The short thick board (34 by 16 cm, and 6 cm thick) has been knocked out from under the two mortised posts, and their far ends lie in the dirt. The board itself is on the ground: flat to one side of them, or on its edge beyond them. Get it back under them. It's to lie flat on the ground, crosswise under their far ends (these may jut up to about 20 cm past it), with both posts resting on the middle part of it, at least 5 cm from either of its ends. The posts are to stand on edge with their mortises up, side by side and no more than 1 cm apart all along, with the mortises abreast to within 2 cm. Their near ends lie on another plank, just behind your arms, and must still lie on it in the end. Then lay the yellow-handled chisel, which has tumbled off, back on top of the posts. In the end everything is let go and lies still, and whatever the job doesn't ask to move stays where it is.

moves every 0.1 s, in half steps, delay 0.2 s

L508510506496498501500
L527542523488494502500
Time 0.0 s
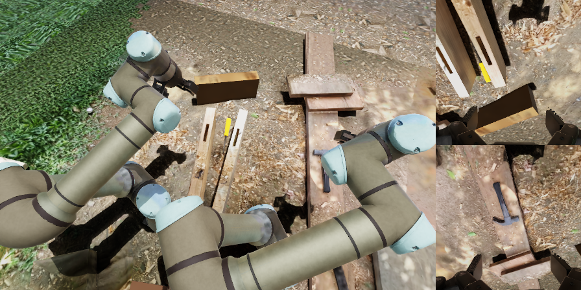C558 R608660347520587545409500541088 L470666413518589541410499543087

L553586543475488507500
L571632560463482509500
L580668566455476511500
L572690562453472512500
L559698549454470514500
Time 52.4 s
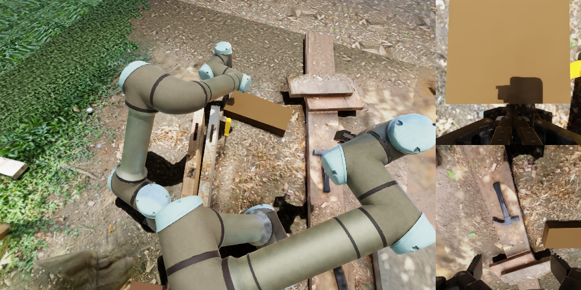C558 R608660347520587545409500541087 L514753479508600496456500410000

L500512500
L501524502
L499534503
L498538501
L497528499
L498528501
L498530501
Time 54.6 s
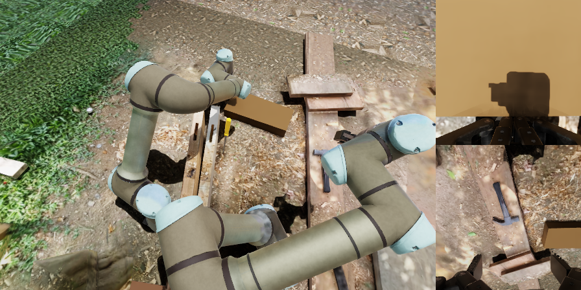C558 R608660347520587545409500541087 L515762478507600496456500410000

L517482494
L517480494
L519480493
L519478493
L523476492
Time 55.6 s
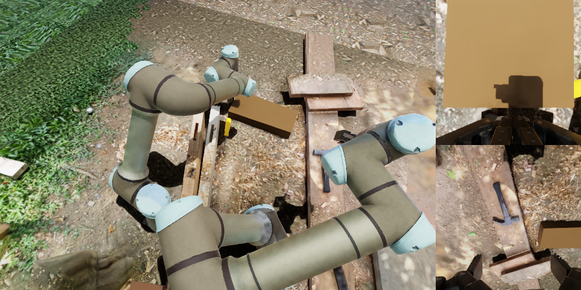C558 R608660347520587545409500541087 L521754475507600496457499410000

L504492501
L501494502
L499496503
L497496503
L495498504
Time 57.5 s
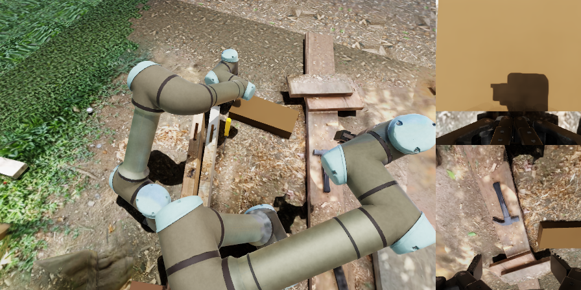C558 R608660347520587545409500541087 L521761475507600496457500410000

L501512497
L503498497
L504496494
L507492496
L509490495
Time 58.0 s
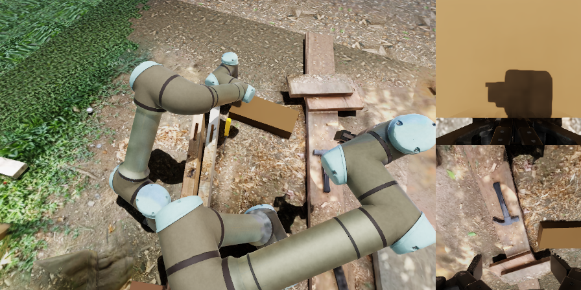C558 R608660347520587545409500541087 L521764475507600496457500410000

L509490495
L511488496
L511488496
L511488496
L513488495
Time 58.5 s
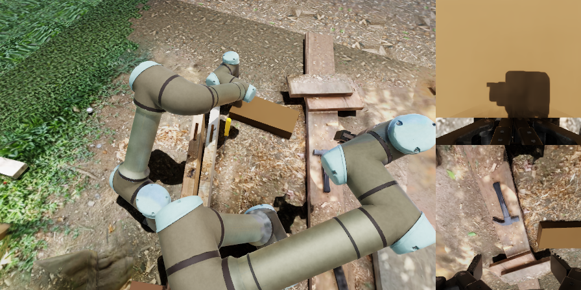C558 R608660347520587545409500541087 L522762474507600496457499410000

L513488495
L515486495
L514484493
L516482492
L518480492
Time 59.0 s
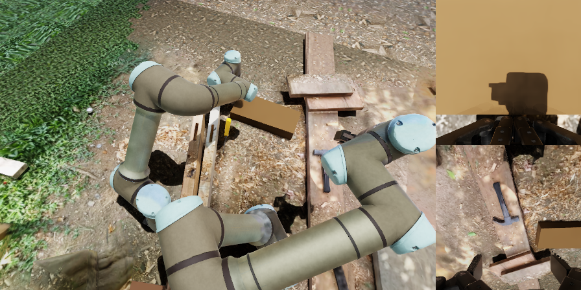C558 R608660347520587545409500541087 L524760473507600496457499410000

L520478491
L522474490
L524472490
L523476492
L509484497
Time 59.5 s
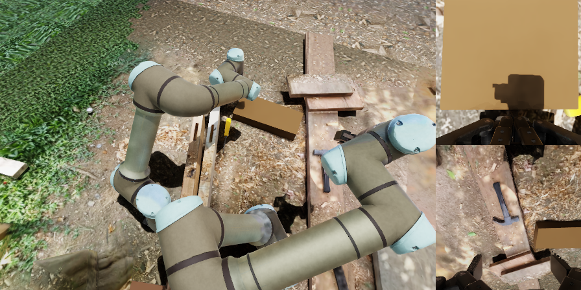C558 R608660347520587545409500541087 L527756472507600496457499410000

L499490503
L495492504
L494486502
L496476501
L496466501
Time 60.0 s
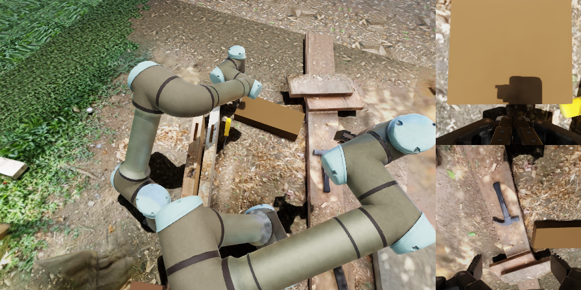C558 R608660347520587545409500541087 L528753471507600496457499410000

L497470503
L498482501
L498494501
hold
hold
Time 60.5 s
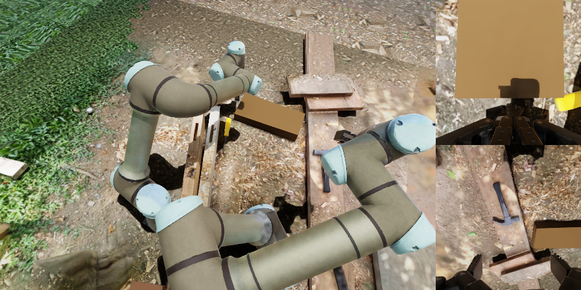C558 R608660347520587545409500541087 L528747472507600496457500410000

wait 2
L501500502
L504500505500508500500
L510500511501516502500
L514502516501528504500
L518504521503536508500
L523504524503544508500
L526504527503550509500
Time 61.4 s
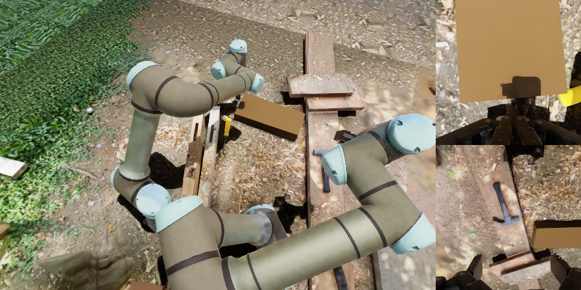C558 R608660347520587545409500541087 L529747474505600496446500416000

L527504529501554510500
L529504530499558511500
L531506529499562511500
L531506529499566511500
L531506528498566511500
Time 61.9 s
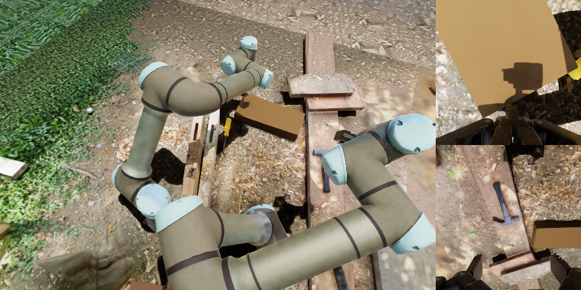C558 R608660347520587545409500541087 L535747480497600497417496445000

L531504528496566512500
L530504526494564513500
L527504523494562513500
L524506521493558511500
L523506517493554511500
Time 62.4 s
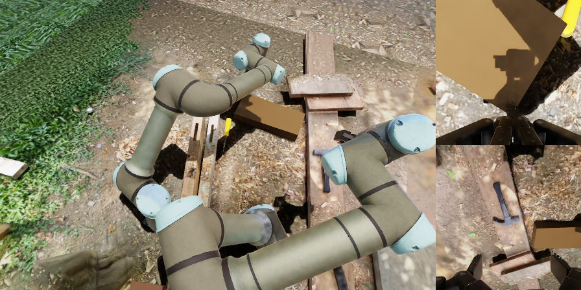C558 R608660347520587545409500541087 L542747487487599499401487494000

L520506516492548509500
L518504511494542508500
L513506508496534506500
L510504505496526506500
L506504504497516503500
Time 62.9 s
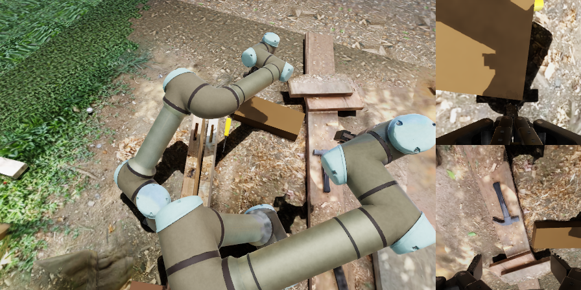C558 R608660347520587545409500541087 L546747491480598500408481533000

L505504502499506503500
L502506499
L502504499
hold
hold
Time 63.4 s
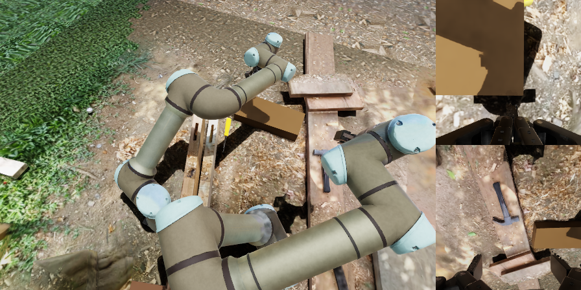C558 R608660347520587545409500541087 L547747491478597501411479541000

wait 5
L500512500
L499524498
L499534498
L499534498
L499534498
L499532498
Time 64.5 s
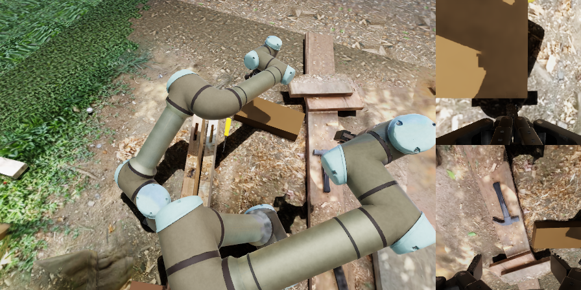C558 R608660347520587545409500541087 L547752491478597501411479542000

L499534498
L499534498
L499534496
L501534496
L501534497
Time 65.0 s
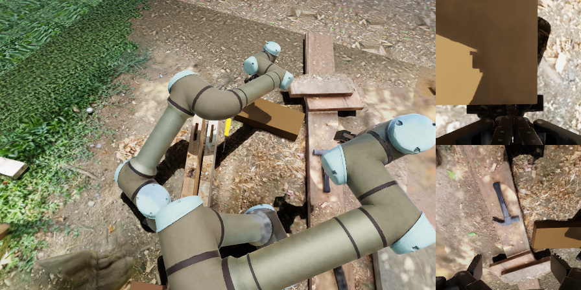C558 R608660347520587545409500541087 L547759491477597501411479542000

L499532498
L496510493
L491490486
L493478486
L488480485500496500500
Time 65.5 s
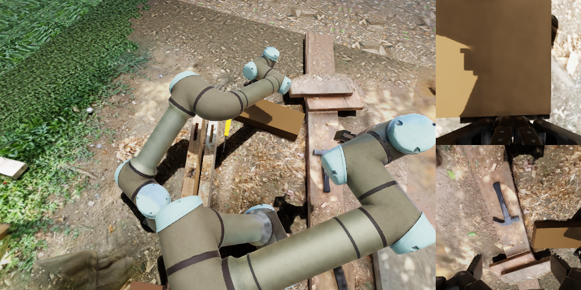C558 R608660347520587545409500541087 L547765490477597501412479542000

L483484481500492500500
L479484476500490500500
L479486476499490498500
L480486477499490498500
L477486476500488500500
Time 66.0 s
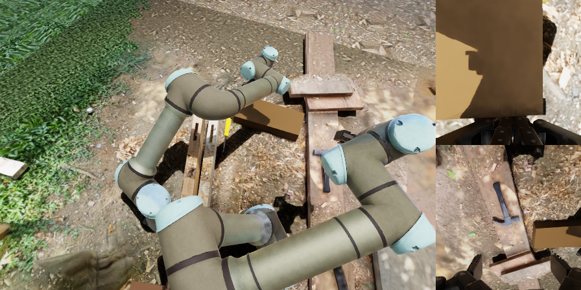C558 R608660347520587545409500541087 L544761486477597500410479538000

L481488481500490500500
L481488481500492500500
L482488479500492500500
L478486474500490500500
L480486473500490500500
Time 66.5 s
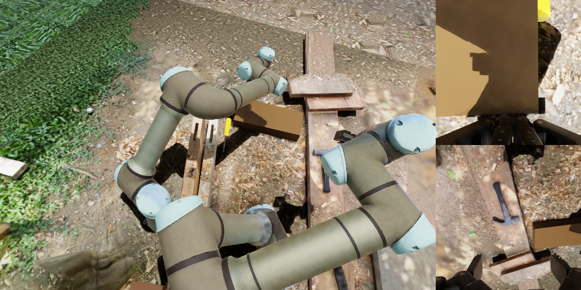C558 R608660347520587545409500541087 L540759481477597498407479531000

L480486473499490498500
L481486475500490500500
L484488478500492500500
L484490478500492500500
L485488475500492500500
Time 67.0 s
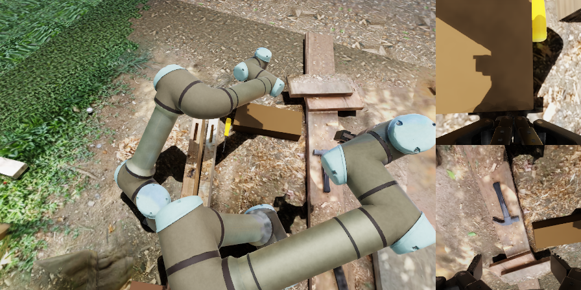C558 R608660347520587545409500541087 L535757475478597497405479523000

L484488472500490500500
L485488474500490500500
L487488475499490498500
L488488479499492498500
L489490481500494500500
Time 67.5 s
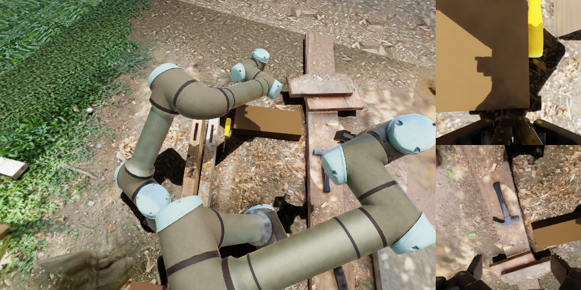C558 R608660347520587545409500541087 L532755470478597495404479516000

L490492482500494500500
L494494487
L497494497
L500492506
L501492508
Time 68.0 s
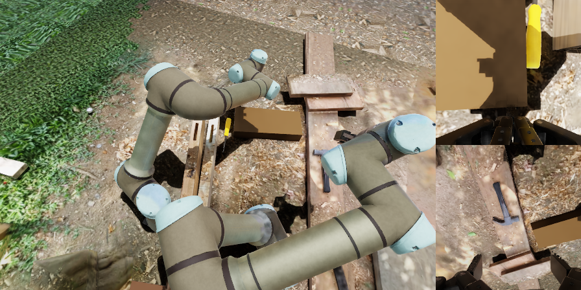C558 R608660347520587545409500541087 L530754467478597494403479512000

L501486508
L499476504
L498468505
L499466504
L499478504
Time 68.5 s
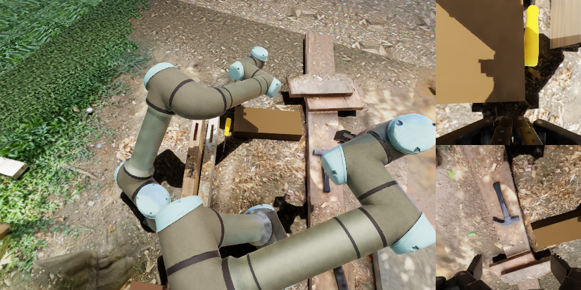C558 R608660347520587545409500541087 L530751468478597494403479512000

L501488502
L499496503
L499496503
hold
hold
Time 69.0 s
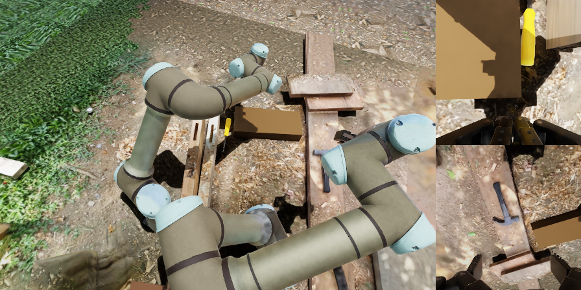C558 R608660347520587545409500541087 L530747468478597494403479512000

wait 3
L550502498499498492500
L661504489498496475500
L760506474495496460500
L742508465494498464500
L628506477497498480500
L533506491
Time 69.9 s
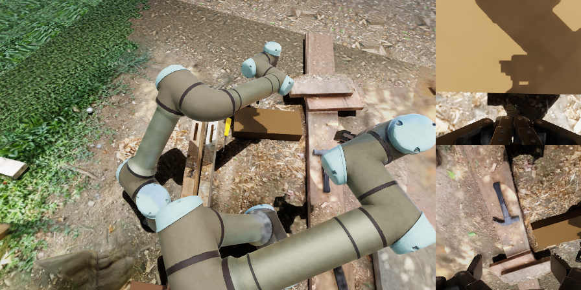C558 R608660347520587545409500541087 L560747466495600492401496510000

L499504498
hold
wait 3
L502514499
L502526499
L502536499
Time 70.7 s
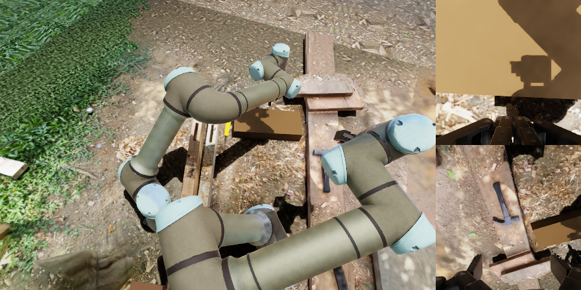C558 R608660347520587545409500541087 L570748464501600492400501509000

L499538498
L501538497
L501532497
L501534497
L499534498
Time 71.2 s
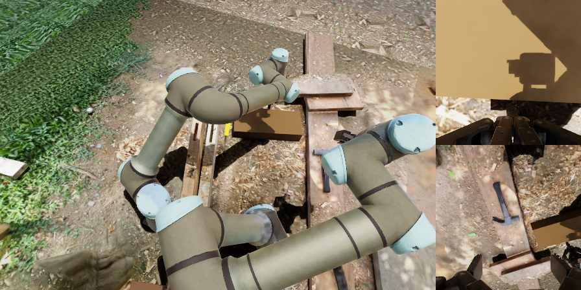C558 R608660347520587545409500541087 L571754464501600492400502509000

L499538498
L499538498
L501538497
L501534497
L501512489
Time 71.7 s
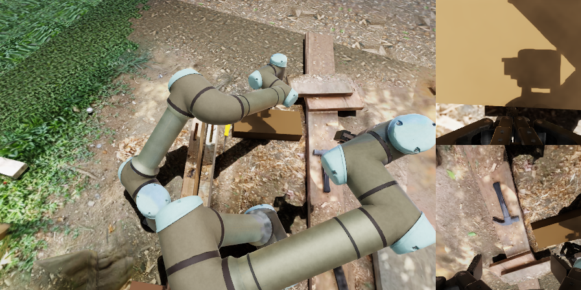C558 R608660347520587545409500541087 L571761464501600492400502509000

L499492484
L499482484
L500484481500504500500
L501488472
L503488465498506501500
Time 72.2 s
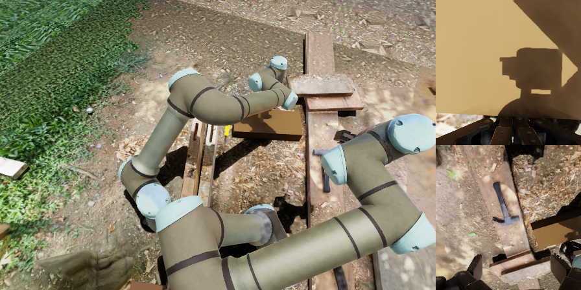C558 R608660347520587545409500541087 L570762462501600492400501509000

L503488465
L501490466498506501500
L502492468
L502492470500506500500
L502490468
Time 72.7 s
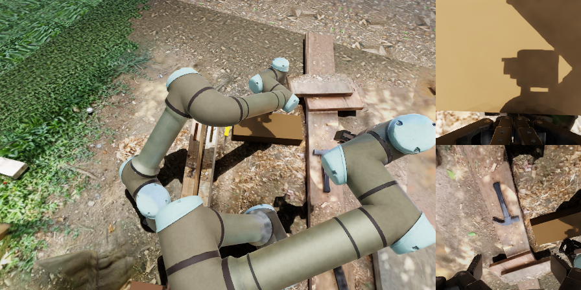C558 R608660347520587545409500541087 L570759455500600491401501513000

L500490464500504500500
L501488466500504500500
L502490468
L500490470498504501500
L501494478
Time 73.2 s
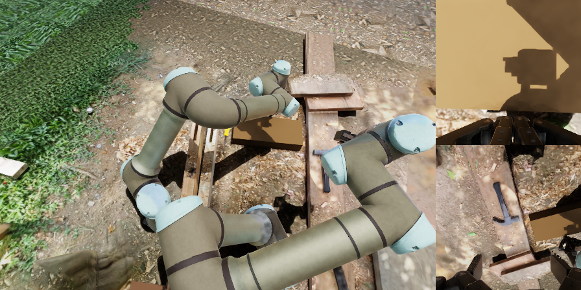C558 R608660347520587545409500541087 L571757448500600492401501516000

L502494480498504501500
L502496480
L500494477
L500494481500502500500
L500496481
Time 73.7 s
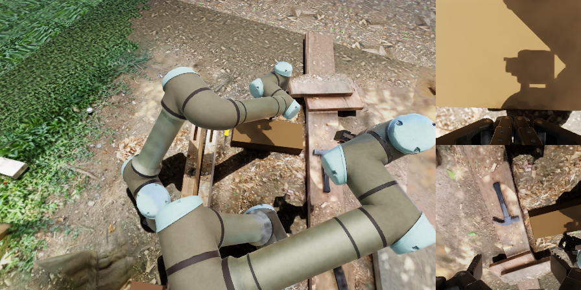C558 R608660347520587545409500541087 L571755444499600491402501518000

L500496483500504500500
L500496483
L501496485
L500498487
L500498487
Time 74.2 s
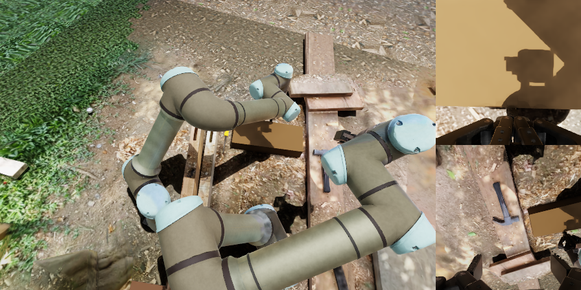C558 R608660347520587545409500541087 L570754441499600492402501520000

L500498487499502498500
L500498487
L501498489
L501498491
L501498491498502501500
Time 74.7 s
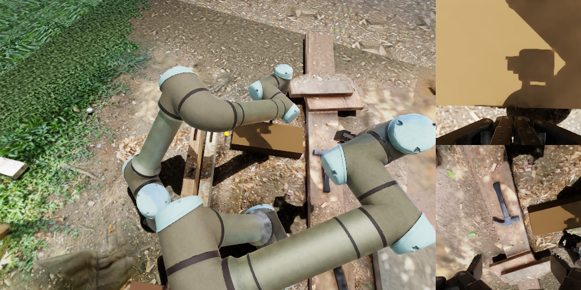C558 R608660347520587545409500541087 L570754439500600492402502521000

L501498491
L501498489
L502500493
L501500496
L500500500
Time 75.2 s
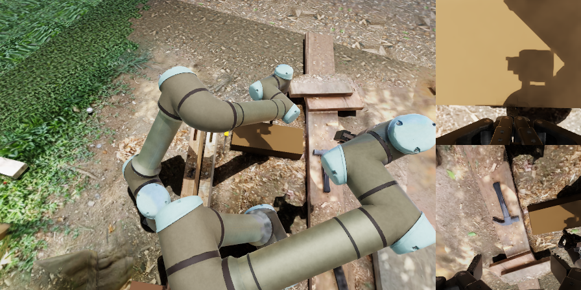C558 R608660347520587545409500541087 L570753437500600491402502521000

L501500502
L501498504
L502500506
L502502506
L501502504
hold
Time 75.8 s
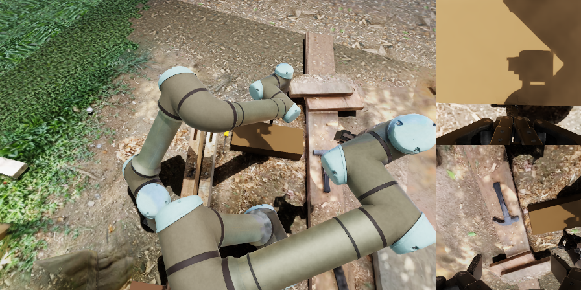C558 R608660347520587545409500541087 L571752438500600491402502522000

hold
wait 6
L511508501
L520512502
L523514500500498500500
L515518499
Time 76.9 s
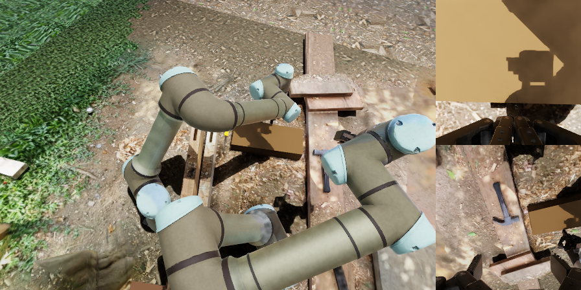C558 R608660347520587545409500541087 L571753438500600491402502522000

L506526498
L501532497
L499534498
L499534498500498500500
L499534498
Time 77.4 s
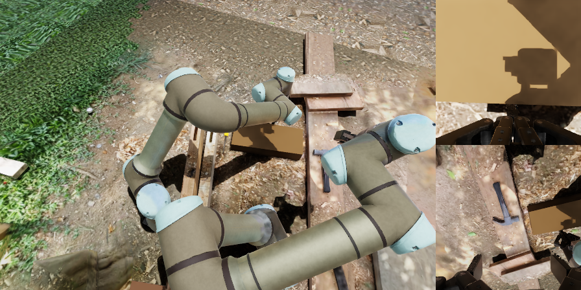C558 R608660347520587545409500541087 L574758439500600491402502521000

L499526496
L499506490
L499486484
L499478484
L499480479500502500500
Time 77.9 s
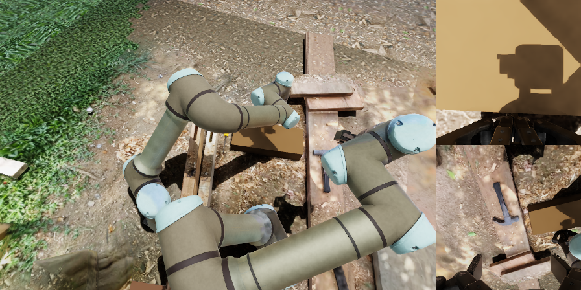C558 R608660347520587545409500541087 L573763438500600491402502520000

L499486473500504500500
L500486464500506500500
L501486466499508498500
L501486466499508498500
L500490470
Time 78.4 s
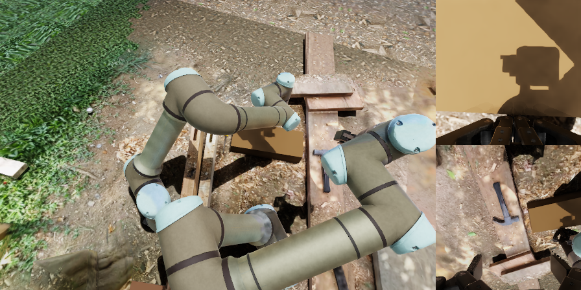C558 R608660347520587545409500541087 L573760433500600491402501522000

L500490470500504500500
L498488469500504500500
L498486465500506500500
L498486465500506500500
L499488466500506500500
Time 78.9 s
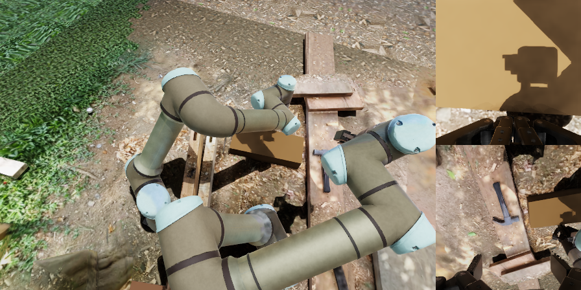C558 R608660347520587545409500541087 L573758426500600491404502526000

L498490471
L498490471500506500500
L498488471500506500500
L497488467500508500500
L496488470
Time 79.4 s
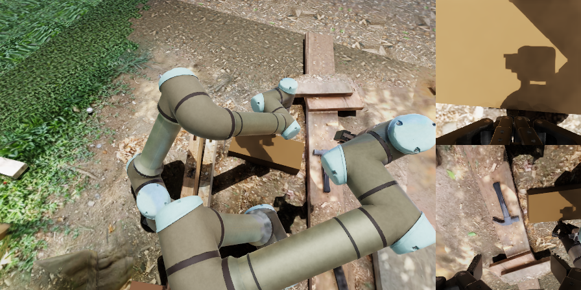C558 R608660347520587545409500541087 L573756420499600491405502530000

L497490473500504500500
L496490476498504501500
L497492478
L498494482
L502494495
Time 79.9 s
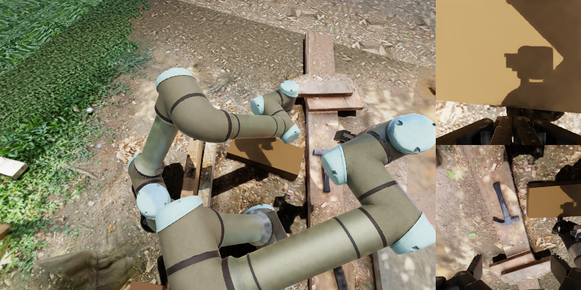C558 R608660347520587545409500541087 L572754415499600491406502534000

L504494505
L504494507
L500486506
L501476504
L502466506
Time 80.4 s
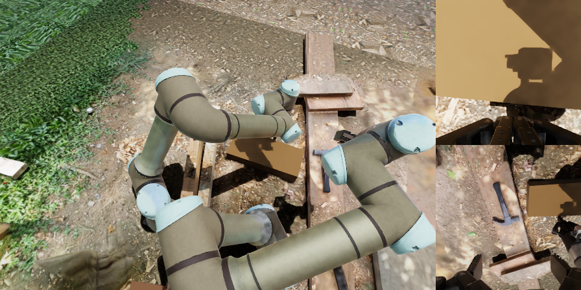C558 R608660347520587545409500541087 L572753414499600491406502534000

L504468505
L501478504
L500490500
L500496500
hold
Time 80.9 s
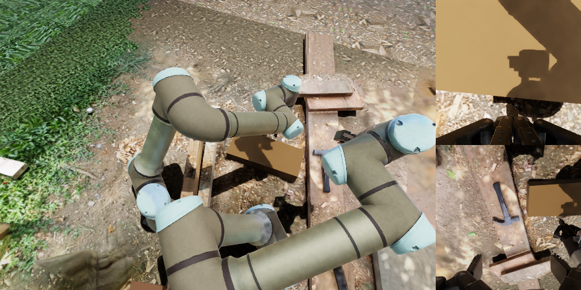C558 R608660347520587545409500541087 L572748415498600491406502534000

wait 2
R523516492495506504500
R575562472482520517500
R640620439465540529500
R674666408452552538500
R668680391448554539500
R635664394453546535500
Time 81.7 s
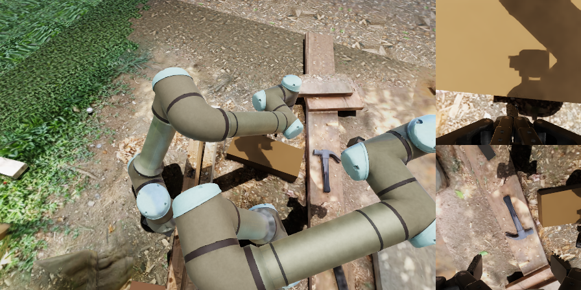C558 R624675340515594529417497555087 L572747415499600491406502534000

R585612422467530522500
R538552462484514510500
R509512490
hold
hold
